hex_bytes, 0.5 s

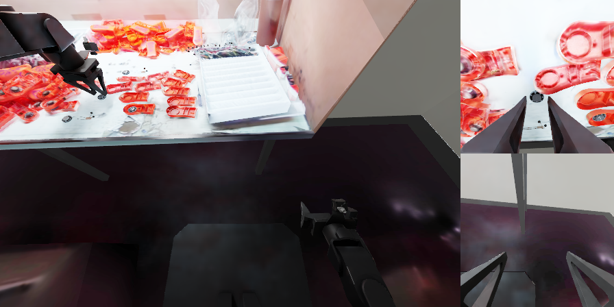R 285 520 105, 7 55 83, 99 -14 1, 99. L -434 331 427, 0 100 1, 100 0 -9, 35. Base. Camera 353, -1 87 50, 100 1 0

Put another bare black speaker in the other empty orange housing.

8008008008008008000337E17FE8797F37FF80BA3F800800800
